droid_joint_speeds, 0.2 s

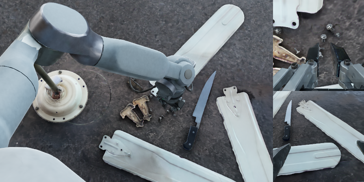R joints -114 72 27 122 12 -14 2, 289 -200 208, 79 15 -60, 16 -99 -3, 101. L joints 3 -67 77 -62 -140 30 -44, 461 113 40, -2 -3 -100, 5 -100 3, 17. Camera 111 -15 1172, 28 21 -94, 60 -80 0

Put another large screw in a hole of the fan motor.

[0.00, 0.00, 0.00, 0.00, 0.00, 0.00, 0.00, 0.00, 0.01, -0.10, 0.05, 0.07, -0.02, -0.09, -0.08, 0.84]
